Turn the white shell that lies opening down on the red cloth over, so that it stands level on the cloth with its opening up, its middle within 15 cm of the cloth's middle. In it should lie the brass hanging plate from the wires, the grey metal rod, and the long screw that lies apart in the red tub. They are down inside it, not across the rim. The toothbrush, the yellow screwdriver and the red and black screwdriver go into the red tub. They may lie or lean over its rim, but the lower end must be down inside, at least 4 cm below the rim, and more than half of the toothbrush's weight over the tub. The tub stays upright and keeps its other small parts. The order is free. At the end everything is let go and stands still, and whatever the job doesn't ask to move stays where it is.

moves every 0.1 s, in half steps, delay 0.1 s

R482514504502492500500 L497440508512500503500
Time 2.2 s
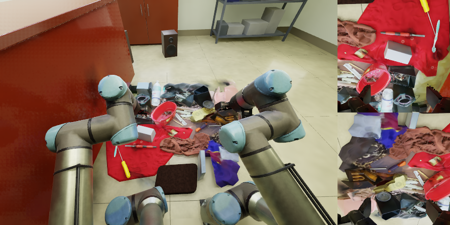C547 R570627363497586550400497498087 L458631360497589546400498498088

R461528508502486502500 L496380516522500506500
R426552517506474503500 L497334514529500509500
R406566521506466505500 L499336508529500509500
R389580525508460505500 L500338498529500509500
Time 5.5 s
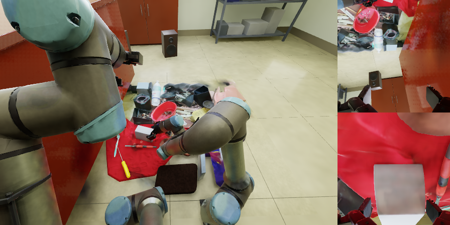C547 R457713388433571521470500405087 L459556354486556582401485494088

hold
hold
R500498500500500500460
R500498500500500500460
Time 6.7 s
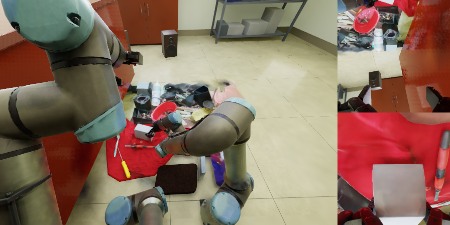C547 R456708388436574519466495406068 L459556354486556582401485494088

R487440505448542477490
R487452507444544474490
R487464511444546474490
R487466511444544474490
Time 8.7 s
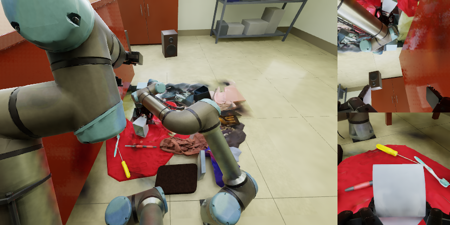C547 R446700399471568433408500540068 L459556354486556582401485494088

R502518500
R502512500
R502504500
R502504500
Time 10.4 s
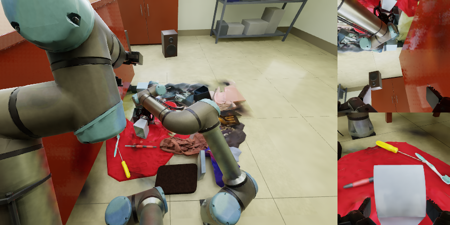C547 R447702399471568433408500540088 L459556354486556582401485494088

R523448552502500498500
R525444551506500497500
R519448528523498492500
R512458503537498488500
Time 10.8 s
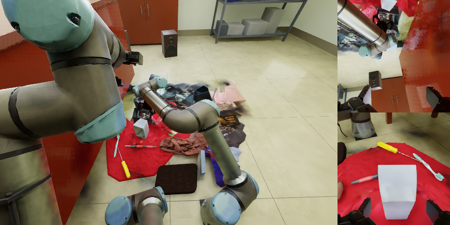C547 R451693407472571435408500540088 L459556354486556582401485494088

R503464474554496479500
R498466464562496478500
R495474451567496474500
R495476449569496477500
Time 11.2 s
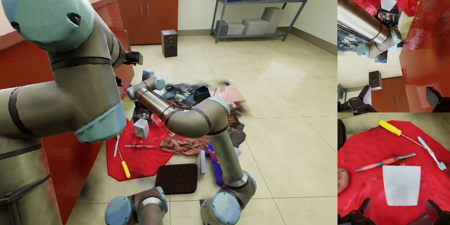C547 R451687403484591463407499537088 L459556354486556582401485494088

R492486441567496476500
R492492437567496476500
R491506429565496476500
R491512425567496476500
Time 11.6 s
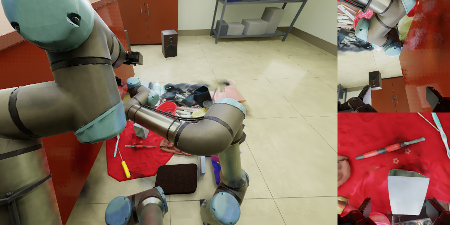C547 R450685393500600504406498534088 L459556354486556582401485494088

R490522419564496478500
R488528416562496478500
R490536433558496480500
R493538451558496480500
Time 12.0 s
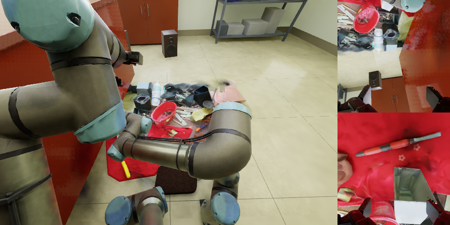C547 R449689378513589544405499531088 L459556354486556582401485494088

R498534482546498484500
R500530496533498489500
R502518504515500495500
R500510498506500499500
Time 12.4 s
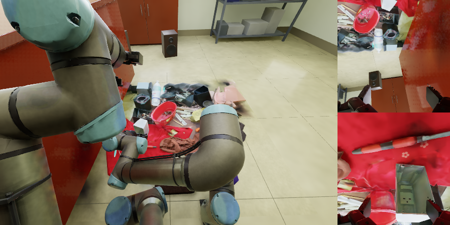C547 R448695375520572566404500529088 L459556354486556582401485494088

R500502498
hold
hold
hold
R505524513500498500460
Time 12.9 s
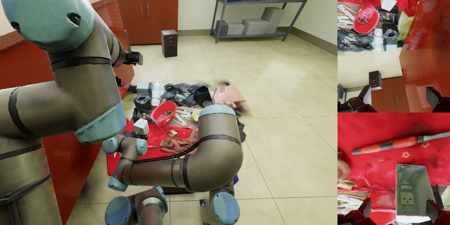C547 R449695375520571567404500529088 L459556354486556582401485494088

R509548527500496500460
R518564546500496498460
R519564554500498498462
R517556554500500498477
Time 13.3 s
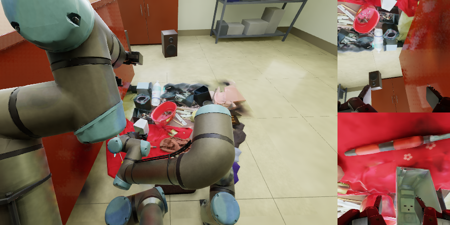C547 R450703380519571568404500527051 L459556354486556582401485494088

R516550546500500500486
R510526525
R505512511
hold
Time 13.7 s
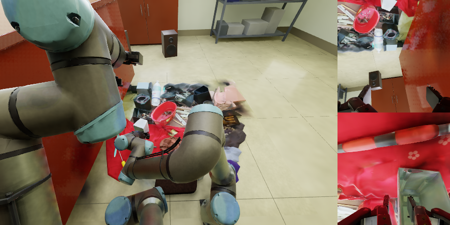C547 R453711387519571568404500527032 L459556354486556582401485494088

hold
R500500500500500500468
R500498500500500500468
R500498500500500500470
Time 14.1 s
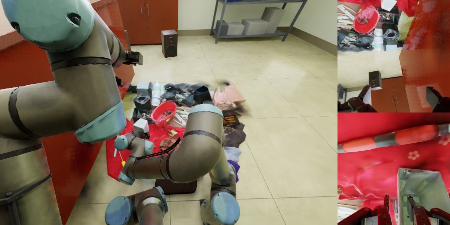C547 R453711387519571568404500527023 L459556354486556582401485494088

R500498500500500500485
hold
hold
R498474500493502505500
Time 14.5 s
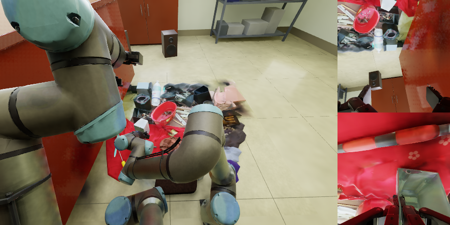C547 R453711387519571568404500527004 L459556354486556582401485494088

R498448500487506509497
R496434498472512523497
R494440495458518534497
R492456497449522545497
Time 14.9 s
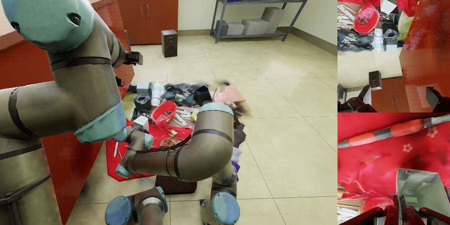C547 R452702387515580558406495532004 L459556354486556582401485494088

R492468497447522545497
R494482499445522547497
R494484499443522547497
R496492502443524547497
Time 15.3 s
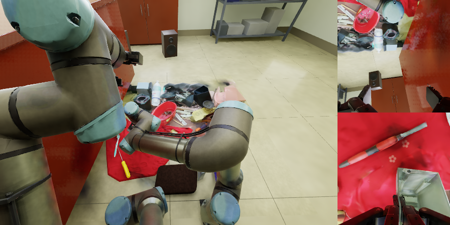C547 R451697386495596526415482549004 L459556354486556582401485494088

R496498502445522545497
R496506504445522545497
R495508506445522547497
R497514506445524547497
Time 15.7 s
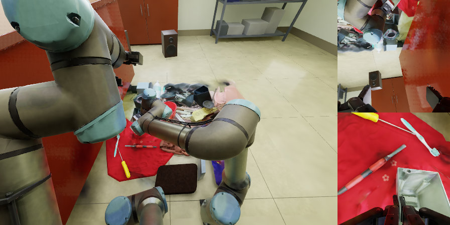C547 R450696386467594494429480568004 L459556354486556582401485494088

R499516508445522545497
R499532506456518536497
R502542504465514527497
R500552500483508512497
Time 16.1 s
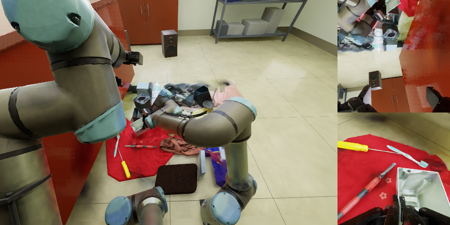C547 R449700388442577473444487582004 L459556354486556582401485494088

R502556500491502505497
R500546500
R502534498
R502516498
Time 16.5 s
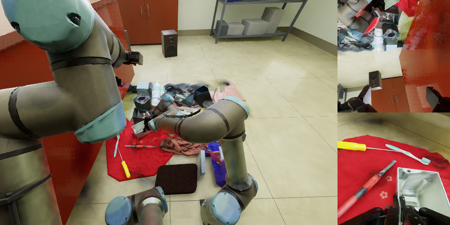C547 R449708388438573470446489583004 L459556354486556582401485494088

R502510498
R500504500
R500504500
hold
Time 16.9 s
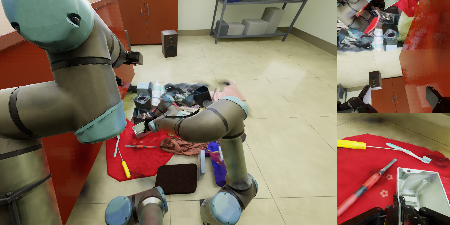C547 R450710388438573470446489583004 L459556354486556582401485494088

R500500500500500500521
R500498500500500500521
R500498500500500500520
R500498500500500500508
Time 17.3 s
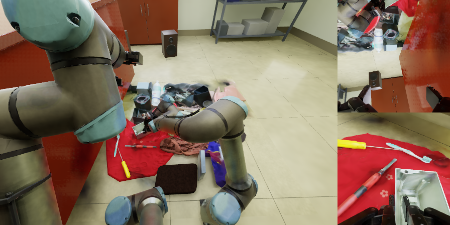C547 R450710388438572470446489583021 L459556354486556582401485494088

hold
hold
R515480508500500500506
R533460515500500500506
R557434536502504496506
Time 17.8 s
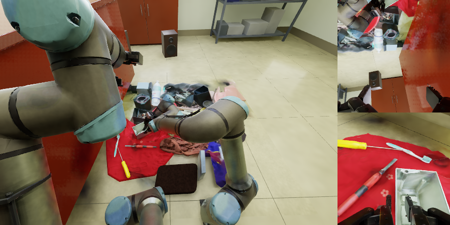C547 R451708388438573469446489583027 L459556354486556582401485494088

R570422549503506490500
R575428574508514475500
R570444587510518463500
R561472600513526451500
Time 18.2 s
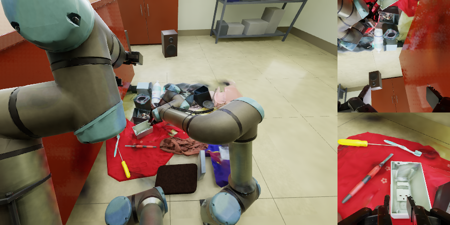C547 R464696398444579475450492586030 L459556354486556582401485494088

R556490602513528449500
R551524599513528449500
R549544595513526449500
R547568591511526451500
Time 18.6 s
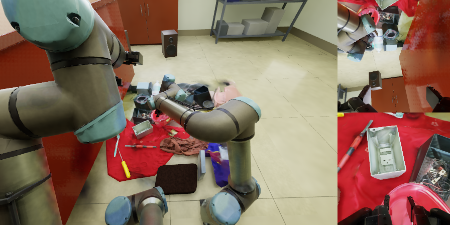C547 R474695417470595490464499593030 L459556354486556582401485494088

R546578589513524453500
R536594568509520465500
R523602548507514473500
R510588523503508486500
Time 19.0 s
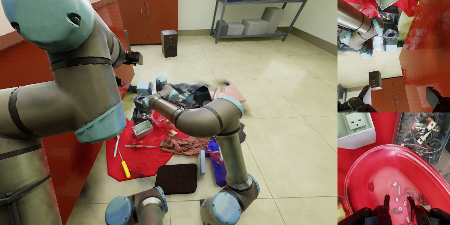C547 R482709432495600499478500597030 L459556354486556582401485494088

R503572510501502494500
R500536500
R500520500
hold
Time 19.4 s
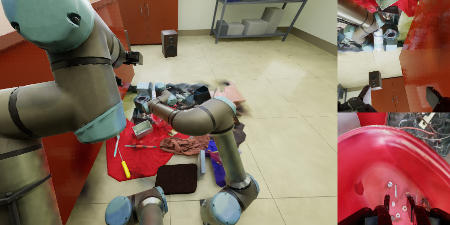C547 R483720434500600500480500598030 L459556354486556582401485494088

hold
hold
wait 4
R496512496500496500482
R493524493500494500482
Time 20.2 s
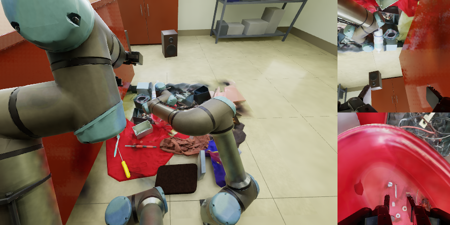C547 R483721434500600500479500598030 L459556354486556582401485494088

R493530491500494500483
R493528493
R496516496
R498508498
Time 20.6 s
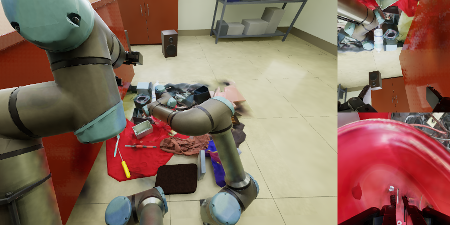C547 R482726433499600500477500597012 L459556354486556582401485494088

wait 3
R498502500
R498504500
R498504500
R500502500
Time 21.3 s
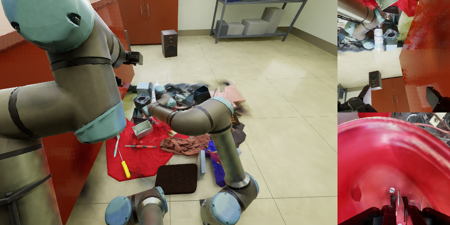C547 R482727433500600500477500597012 L459556354486556582401485494088

R500504500
R500504500
R500504500
hold
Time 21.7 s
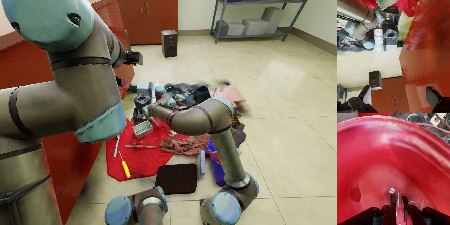C547 R482727433500600500477500597012 L459556354486556582401485494088

R500504500
R500504500
R500506500
R500500500
hold
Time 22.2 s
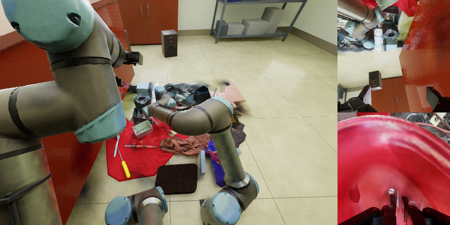C547 R482727433499600500477500597012 L459556354486556582401485494088

R500498500
hold
R500500500
hold
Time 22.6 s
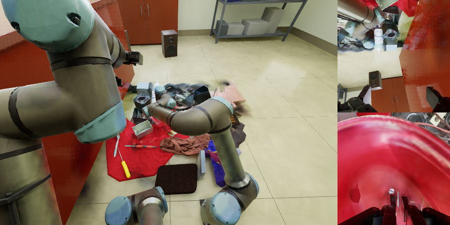C547 R482727433500600500477500597012 L459556354486556582401485494088

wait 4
R500502500500500500488
R500502500500500500488
R500502500500500500488
hold
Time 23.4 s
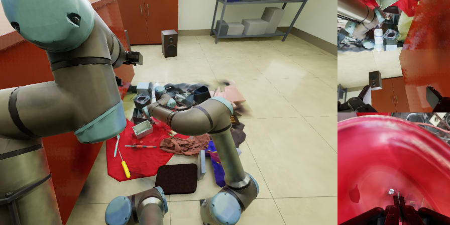C547 R482727433499600500477500597003 L459556354486556582401485494088

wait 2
R500474500
R500448500
R489400491502506500498
R480374482502510500498
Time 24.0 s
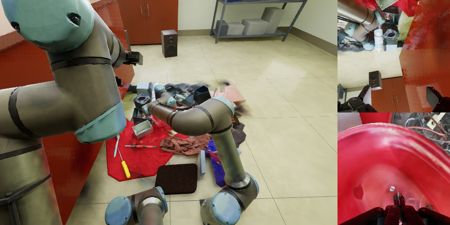C547 R482722433500600499477500597003 L459556354486556582401485494088

R458370460502524500498
R441386442500534502498
R423418422500544502498
R416440415500548502498
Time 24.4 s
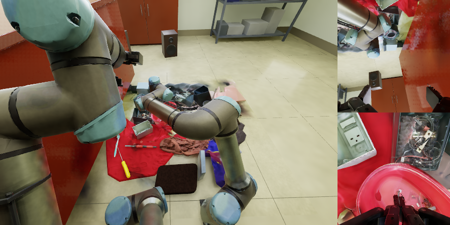C547 R474701424500600500493500600003 L459556354486556582401485494088

R410474409502552500498
R409492405502552500498
R414510411502548500498
R421514420500546500498
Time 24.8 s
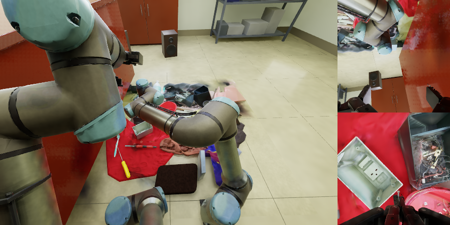C547 R457697407500600501526500597003 L459556354486556582401485494088

R442516440500534500498
R458512458500526500498
R480506480500512500498
R491498493
